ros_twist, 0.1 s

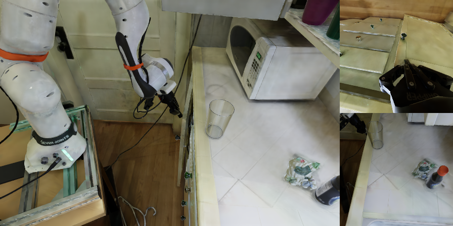R 516 34 -123, 42 -34 -84, 41 90 -16, 0. Camera 211 -565 555, 27 66 -70, 92 -38 0

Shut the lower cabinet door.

twist: {linear: {x: 0.076, y: -0.048, z: -0.002}, angular: {x: -0.06, y: -0.03, z: -0.05}}
gripper: {position: 0.000}
